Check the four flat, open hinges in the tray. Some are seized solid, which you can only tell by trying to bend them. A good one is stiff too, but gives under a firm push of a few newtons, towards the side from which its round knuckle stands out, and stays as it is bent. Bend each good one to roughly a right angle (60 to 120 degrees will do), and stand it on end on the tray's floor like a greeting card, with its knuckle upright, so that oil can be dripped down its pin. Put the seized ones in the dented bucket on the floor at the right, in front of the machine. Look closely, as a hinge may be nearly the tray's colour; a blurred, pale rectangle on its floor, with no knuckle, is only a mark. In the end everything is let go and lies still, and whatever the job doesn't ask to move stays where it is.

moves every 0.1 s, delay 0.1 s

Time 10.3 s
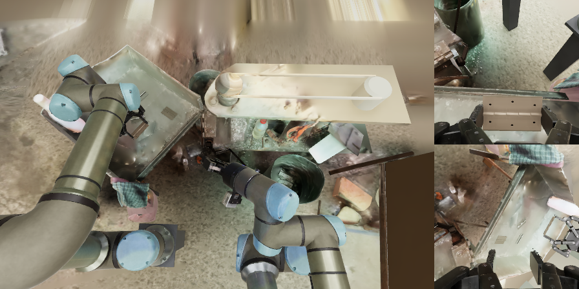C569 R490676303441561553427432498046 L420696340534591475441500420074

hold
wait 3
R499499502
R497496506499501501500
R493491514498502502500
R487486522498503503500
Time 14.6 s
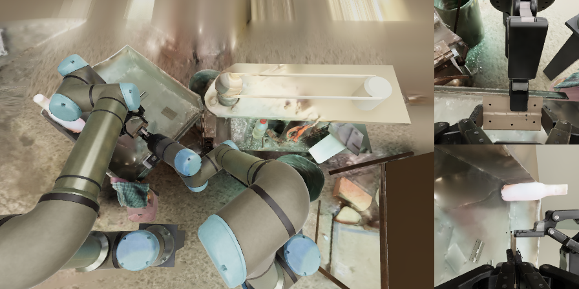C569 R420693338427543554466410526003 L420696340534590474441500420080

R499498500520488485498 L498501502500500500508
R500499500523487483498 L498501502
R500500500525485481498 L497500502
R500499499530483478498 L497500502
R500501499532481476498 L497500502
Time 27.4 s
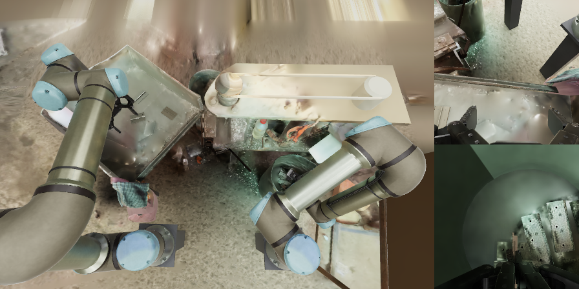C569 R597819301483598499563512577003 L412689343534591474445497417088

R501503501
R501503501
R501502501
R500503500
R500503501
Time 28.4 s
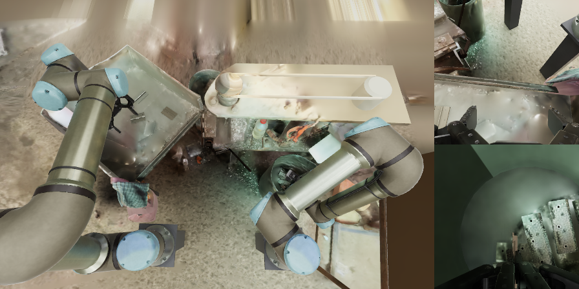C569 R597821301483598499563512577003 L412689343534591474445497417088

R501502501
R500503500
R500503501
R501503501
R500500500
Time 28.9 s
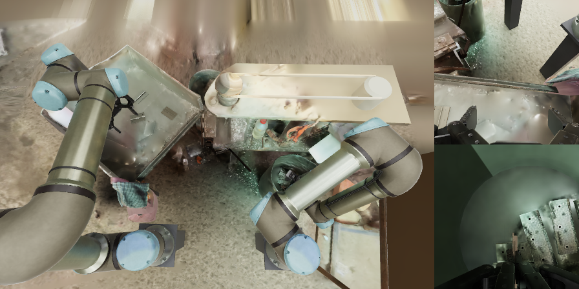C569 R597822301483599499563512577003 L412689343534591474445497417088

R500500500
hold
hold
hold
R501500501500500500540
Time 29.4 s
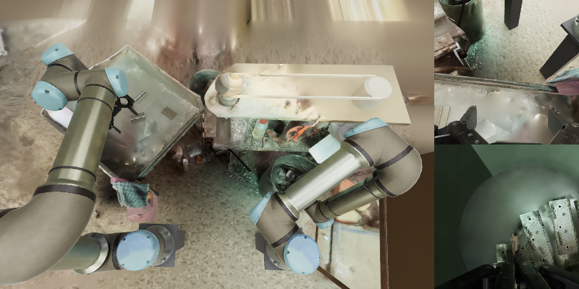C569 R597822301483598499563512577003 L412689343534591474445497417088

R501500501500500500540
R501499500500500500540
R500499500500500500530
R500495500500500500518
R499491500500500500506
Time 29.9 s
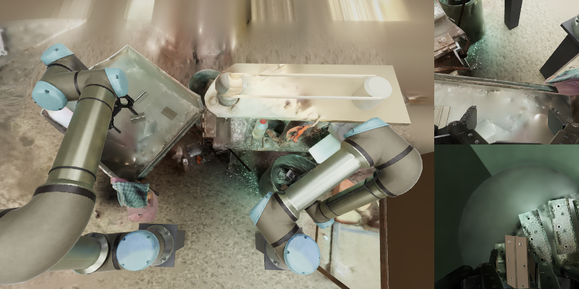C569 R598822301483598499563512577046 L412689343534591474445497417088

R498476500500499500500
R497466500500498500500
R495451500500495500500
R492445500500492499500
R490438500500490499500
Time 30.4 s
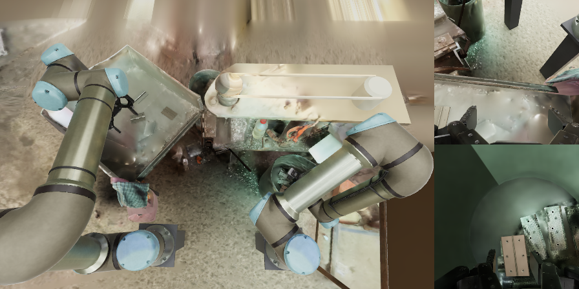C569 R596805301483599498559512580046 L412689343534591474445497417088

R489437500500490499500
R490436500501490500500
R490436500501490499500
R490437500501489499500
R489437500500489499500
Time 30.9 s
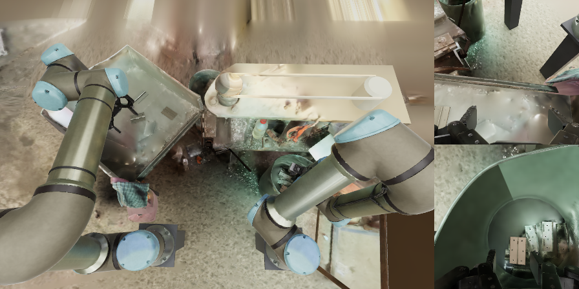C569 R591776301485599497546510588046 L412689343534591474445497417088

R485439499502489499500
R480441498504489499500
R472445496508488498500
R466448494511488498500
R461450492513487498500
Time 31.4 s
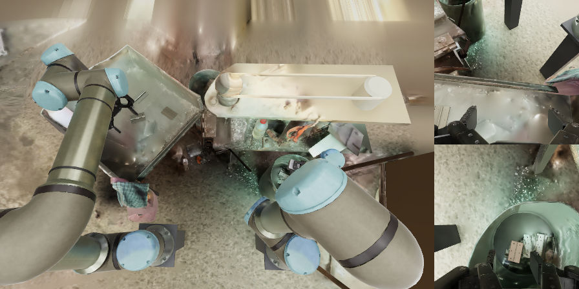C569 R581750300487599502529501596046 L412689343534591474445497417088

R460451492513487499500
R460451492512486498500
R460451492513487498500
R460450492513487498500
R460450492513487499500
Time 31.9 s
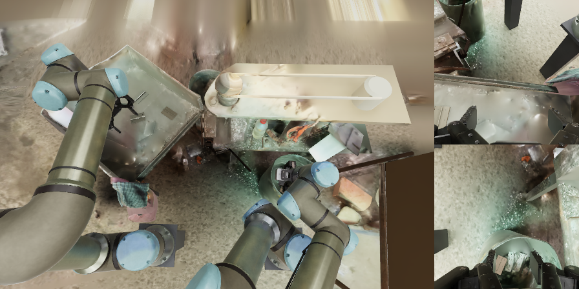C569 R563727296488597520508481598046 L412689343534591474445497417088

R461450493513487498500
R460450493513487498500
R458452497514488499500
R455454501514488501500
R451459508515490504500
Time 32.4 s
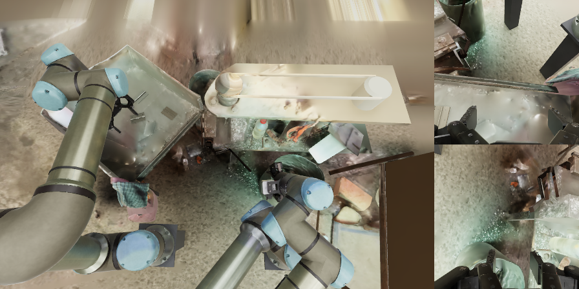C569 R544705294483591537489461591046 L412689343534591474445497417088

R449462511515490506500
R447464514515491507500
R447463514515491507500
R446464514515491508500
R447466513515491508500
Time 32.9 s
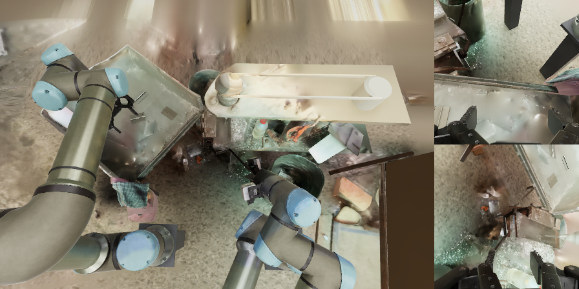C569 R520688300468577555482438577046 L412689343534591474445497417088

R447466513514491508500
R447466513514492507500
R449467513514492507500
R451469513514492507500
R464477510510494505500
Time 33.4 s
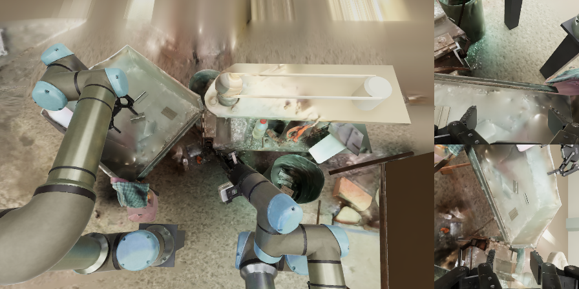C569 R496671306452558566481420557046 L412689343534591474445497417088

R474485507506496503500
R489492503503498501500
R495497501
hold
hold
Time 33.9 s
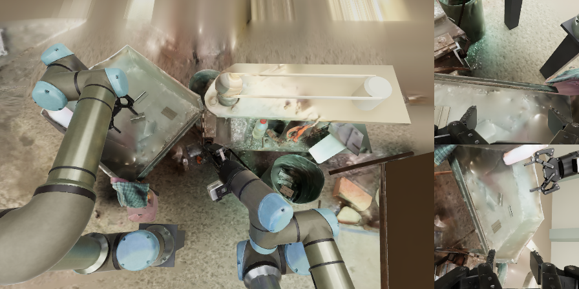C569 R490667308447553567481416551046 L412689343534591474445497417088

hold
L499504503501502500500
L495516513504506501500
L489533526508512503500
L484550537511518505500
L481561544514523507500
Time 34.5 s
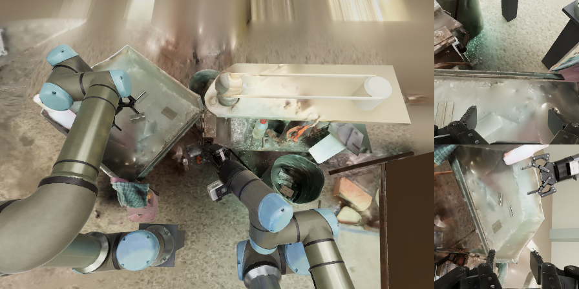C569 R490668308448553567481416551046 L409699351528594479435502424088

L479567548515525509500
L478569548515526510500
L479567545513526510500
L481561539512525510500
L484552531510521509500
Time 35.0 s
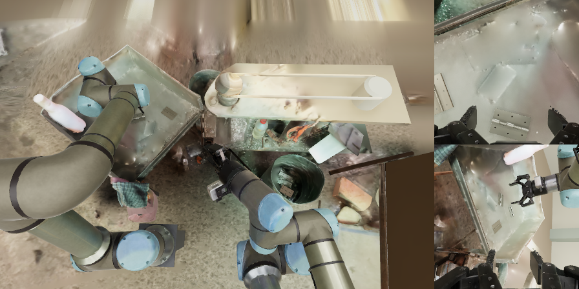C569 R490668308448553567481416551046 L400729372507600494410504457088

L488540522507516507500
L492525513504510505500
L497511506502505502500
L499504501
hold
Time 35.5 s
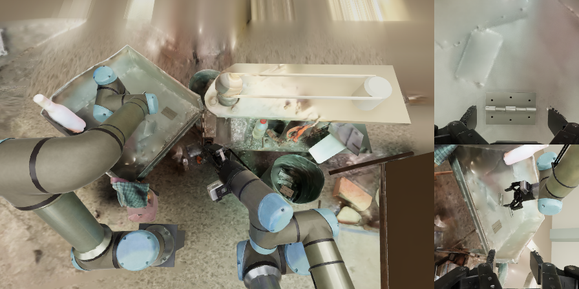C569 R490668308448553567481416551046 L396739379500600500404500472088

hold
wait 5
L500505500
L501515500
L501520500
L501514500
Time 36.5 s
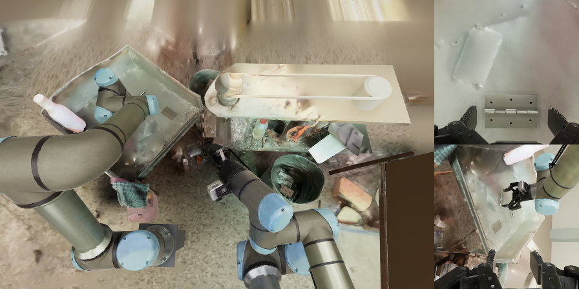C569 R490668308448553567481416551046 L396744378500600500404500472088

L501504500
hold
hold
hold
L501499500500500500460
L500499500500500500460
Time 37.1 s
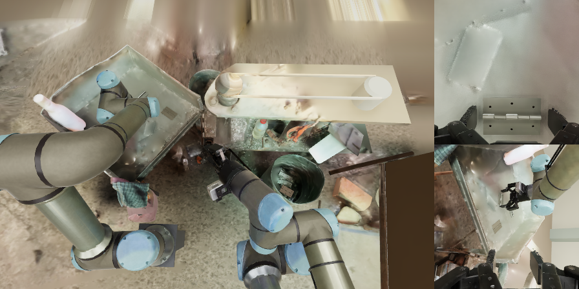C569 R490668308448553567481416551046 L396745378500600500404500472086

L500499501500500500460
L500499501500500500460
L500495501500500500460
L500492500500499500460
L504480494498497499490
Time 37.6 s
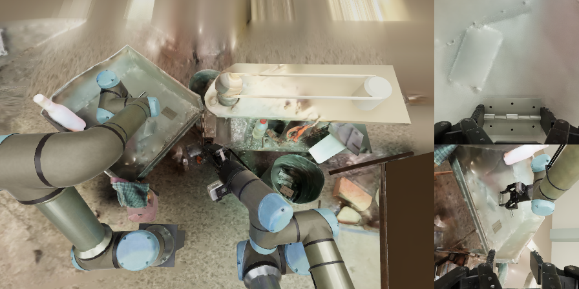C569 R490668308448553567481416551046 L396744378500600500404500472071

L508472488497494498490
L515461478494489496490
L519458471492485494490
L523456464490483493490
L524456464490482493490
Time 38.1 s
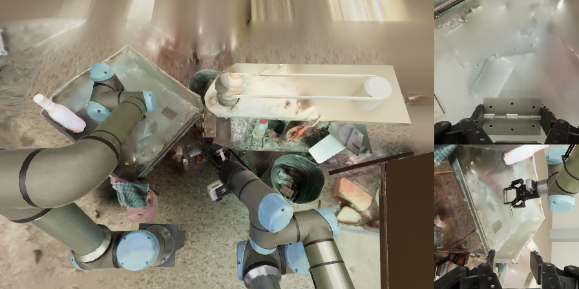C569 R490668308448553567481416551046 L403728368508599490411503455071

L524456464490482493490
L523456464490482493490
L523456464491483493490
L523456463490482493490
L522458465491483493490
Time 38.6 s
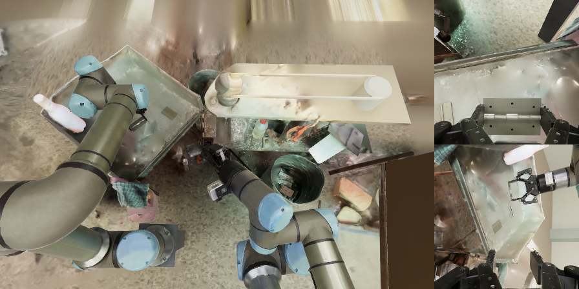C569 R490668308448553567481416551046 L414708351523595479427503432071

L521461467491484494490
L515471477494488496490
L511481483495492497490
L505492492498496498490
L502496496
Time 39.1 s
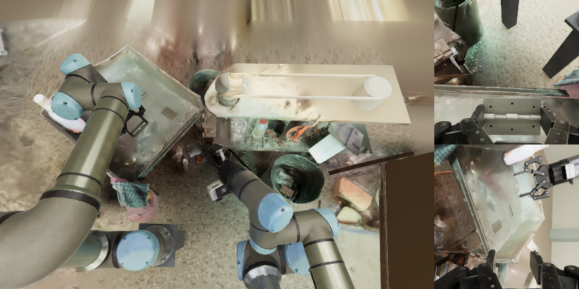C569 R490668308448553567481416551046 L421696340534591475440500420071

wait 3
R499499502
R494496507500499500500
R488491514501497500500
R480488521503495499500
R473487527504494499500
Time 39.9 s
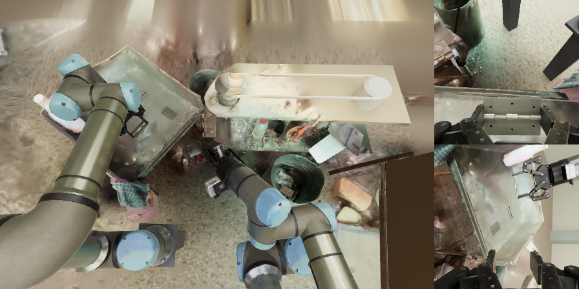C569 R487666311446553566480416551046 L421696340534591475441500420071

R465490533504493499500
R457494538504493499500
R448501540505492499500
R440509539505491499500
R435518535505491500500
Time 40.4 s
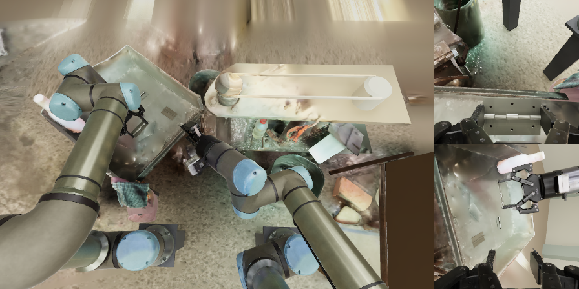C569 R466665328439549562472413541046 L421696340534591475441500420071

R431527530505491500500
R429535524505492500500
R431540517505492500500
R436542510504493500500
R443542504504493501500
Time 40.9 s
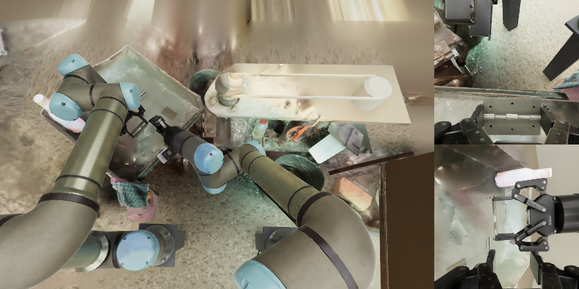C569 R435681338431545557467411530046 L421696340534591475441500420071

R452538500503495501500
R465530498502496501500
R479518498
R491507499
R497501500
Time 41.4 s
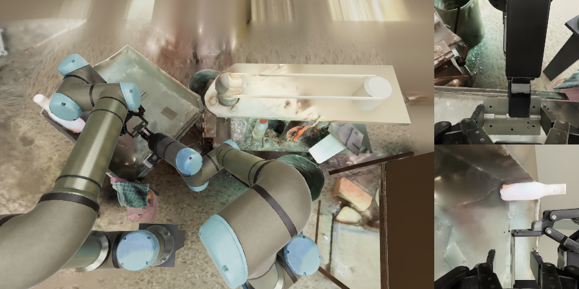C569 R420693338427543554466410526046 L421696340534591475441500420071

hold
hold
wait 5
R500499500501500500460
R500499500501500500460
R500500500501500500460
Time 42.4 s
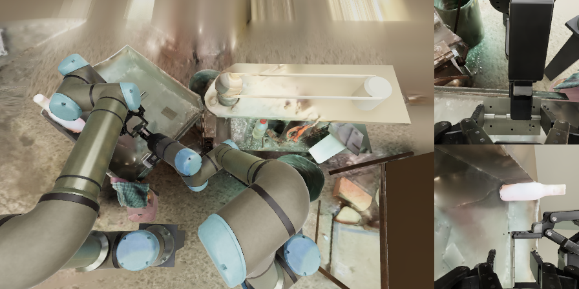C569 R420693338427542554466409525030 L421696340534591475441500420071

R500501500500500500471
R500501500500500500486
hold
hold
hold
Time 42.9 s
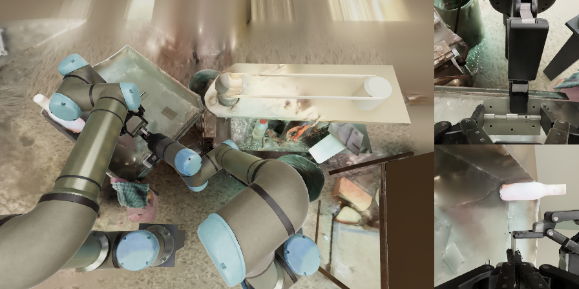C569 R420693338427542554466409525003 L421696340534591475441500419071

L500501500499500500517
L499501500499500500517
R500499500510493492498 L498501501499500500517
R500499500520488485498 L498501502500500500510
R500499500524486482498 L498501502
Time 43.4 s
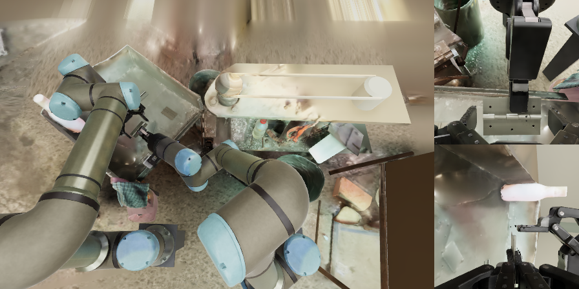C569 R420693338427542554461410518003 L420696340534590474441500419088

R500499500526486481498 L498502502
R500500500529483478498 L498502502
R500500500531482477498 L498502502
R500500500532481477498 L498501502
R501500501533481476498 L497501503
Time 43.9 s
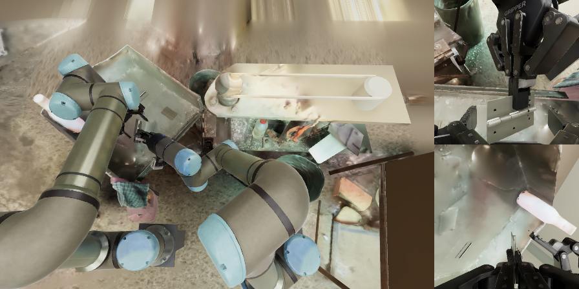C569 R420693338427542554434435462003 L420697341534590475441500419088

R501500500532482476498 L497501503
R501501500532482476498 L497501503
R500501500534481475498 L498501502
R500500500531482477498 L498501502
R501501500518489486498
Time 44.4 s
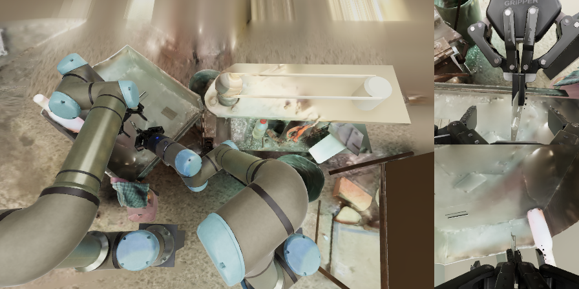C569 R420693338427542554438494422003 L419697342534590475441500419088

R501500500505496495498
hold
hold
hold
hold
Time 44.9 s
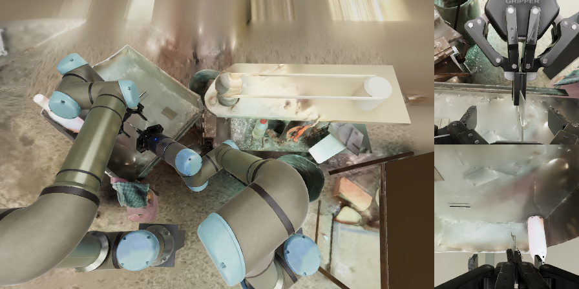C569 R420693338427543554441500420003 L418697342534590475441500419088

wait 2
L493492502500500500460
L486483505500500500460
L484481506500500500460
L488485504500500500460
L494493502500500500460
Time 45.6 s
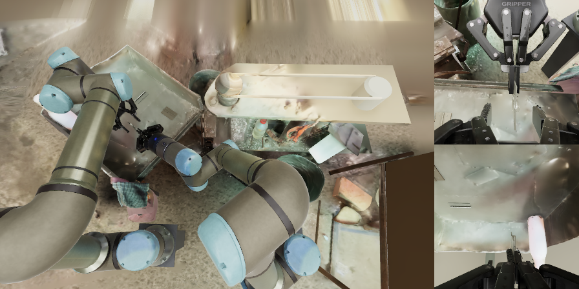C569 R420693338427543554441500420003 L414692343534590475441500419044

L497497501500500500460
L500500500500500500471
L500499500500500500486
hold
hold
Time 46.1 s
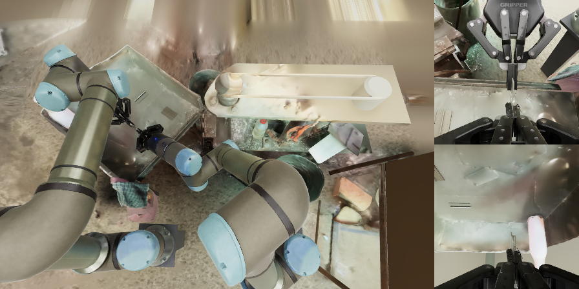C569 R420693338427543554441500420003 L413691344534590475441500419003

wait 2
L500500499499498501498
L499500499498495502498
L499500498497493503498
L499500498497492502498
L499500498498493502498
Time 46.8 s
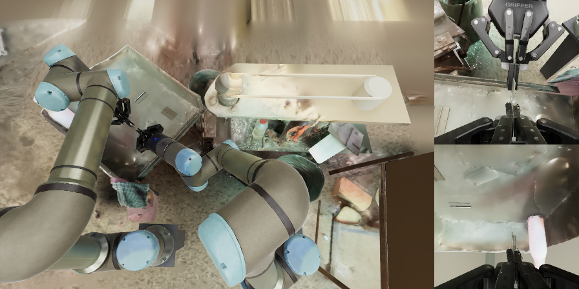C569 R420693338427543554441500420003 L413691343533591474447496415002

L499500498498492502498
L499501498497491503498
L499501498495489503498
L498501497494485504498
L498500496493481505498
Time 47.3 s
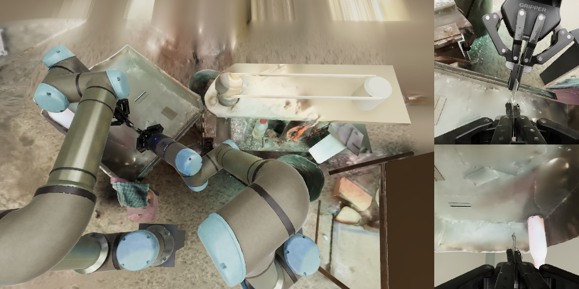C569 R420693338427543554441500420003 L412691343534591474461489409002

L498500495492479506498
L498500495492479506498
L499500495492479506498
L499500495492479506498
L499500495492479506498
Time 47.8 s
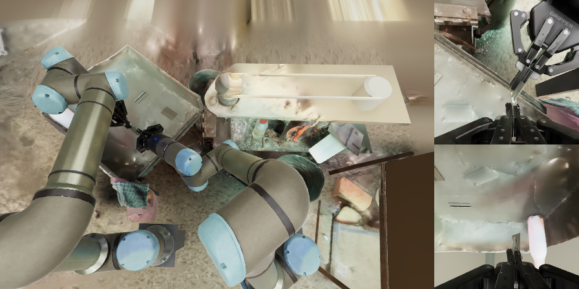C569 R420693338427543554441500420003 L412690341534591475495475403002

L499500494492479506498
L500500494492479506498
L500500494492480505498
L500500496494487503498
L500500496495488503498
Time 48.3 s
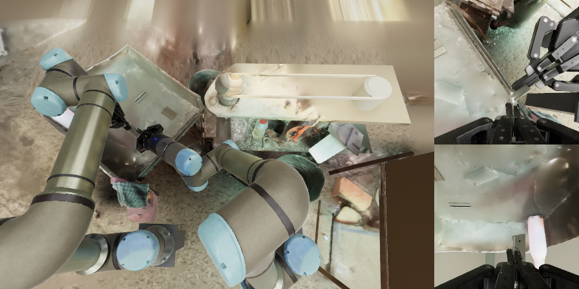C569 R420693338427543554441500420003 L412690339534591475527465410002

L500500496495487504498
L501500497495486504498
L501500497495488504498
L501500497495488503498
L501500496495487504498
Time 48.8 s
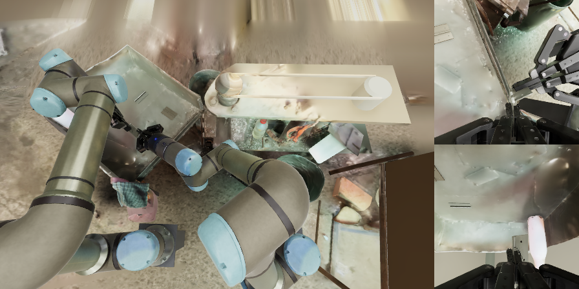C569 R420693338427543554441500420003 L412689338533591475545461420002

L501500497496491502498
L501500497496491503498
L501500497495490503498
L501500497495486504498
L501500497496491502498
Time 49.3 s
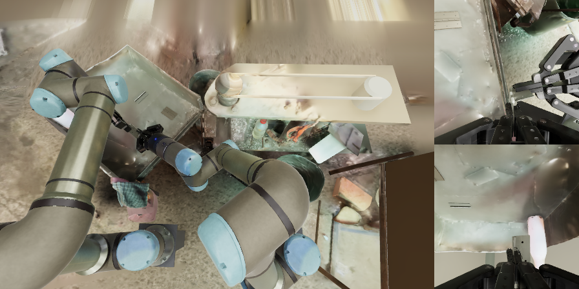C569 R420693338427543554441500420003 L413689337533591474560459432002

L501500498497491502498
L502500498496490502498
L502500497495486504498
L501500498496490503498
L501501498498496501498
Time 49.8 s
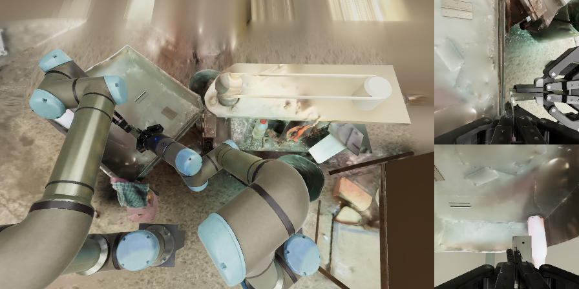C569 R420693338427543554441500420003 L413689337534591475573458446002

hold
hold
hold
hold
R500500500500500500540
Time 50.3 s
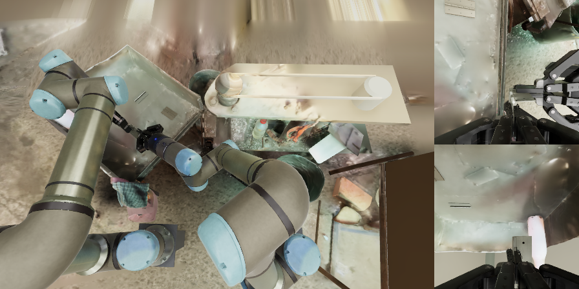C569 R420693338427543554441500420003 L413689337534591475573458446003

R500500500500500500540
R505496496500500500540
R511491492500500500530
R523480483501500500518
R531473476501500500506
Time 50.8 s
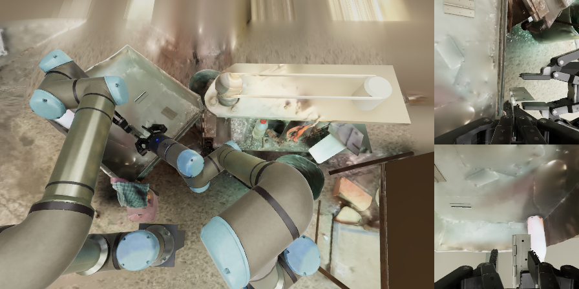C569 R422691336427543554440500420043 L413689336534591475573458446002

R537468471
R538467471
R538467472
R538467471
R538468471
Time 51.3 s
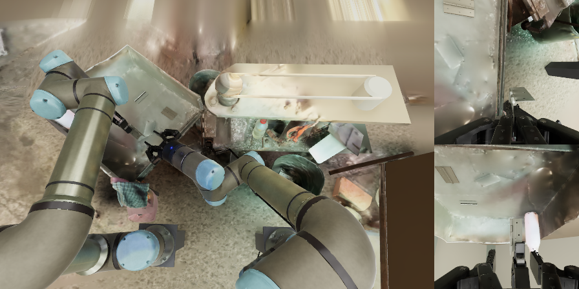C569 R441676323427543554440500420046 L413689336534591475573458446002

R538468471
R530474477
R522480482
R511491491483510513500
R505496496467519525500
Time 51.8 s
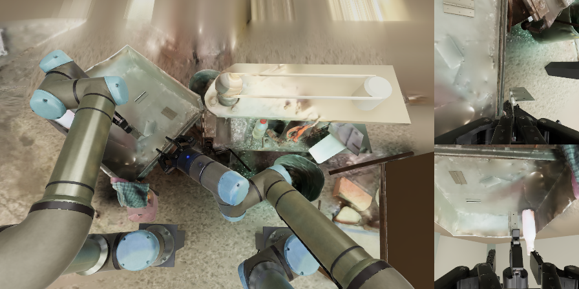C569 R453665313427542554439496421046 L413689336534591475573458446003

R500500500455526534500
R500500500456526533500
R500500500455526533500
R500499499455526533500
R499498499456526533500
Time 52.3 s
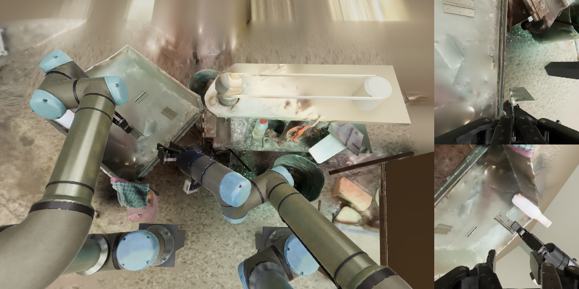C569 R453666313427543554440422482046 L413689336534591475573458446003

R500498500456526533500
R499498500473516521500
R500498500489506509500
R499498500
hold
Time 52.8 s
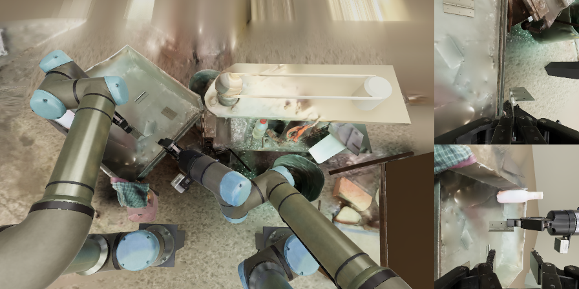C569 R453665313427542554466409525046 L413689336534591475573458446003

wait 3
L498503502501501501498
L494514507504505502498
L489529513507511504498
L485542518511516506498
L481550521513520508498
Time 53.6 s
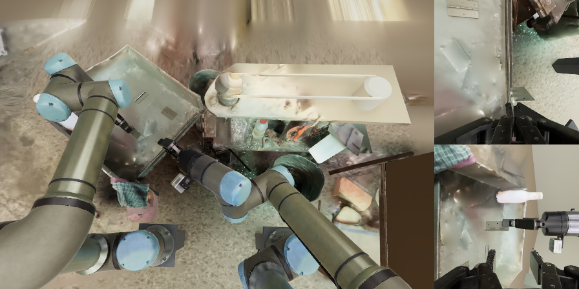C569 R453665313427542554466409525046 L410698340528594478567465435003

L479554522514522509498
L478555521514523510498
L478551519513523510498
L479544516512521510498
L482536513510518509498
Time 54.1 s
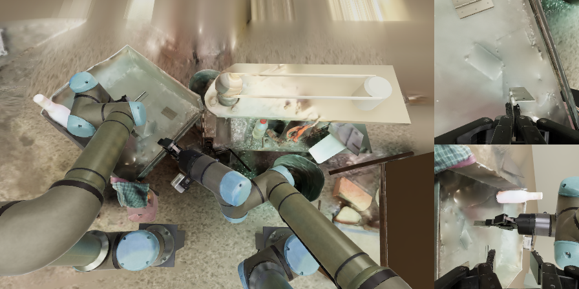C569 R453665313427542554466409525046 L400721349508599493543490410003

L487527509508514508498
L492516505505509505498
L497506502502504502498
hold
hold
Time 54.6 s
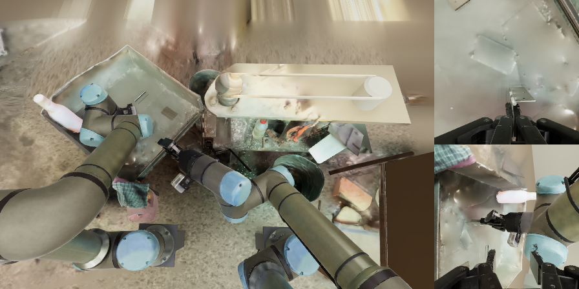C569 R453665313427542554466409525046 L396728351500600500531500405002

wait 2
L500500501
L500501501
L500502501
L500502500
L500503500
L500503500
L500503499
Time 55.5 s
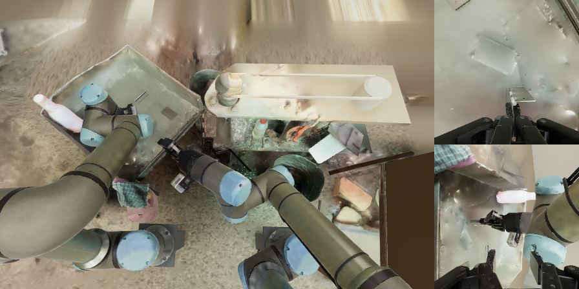C569 R453665313427542554466409525046 L396729352500600500531500405002

L500503499
L500503499
L500503499
L500503499
L500503499
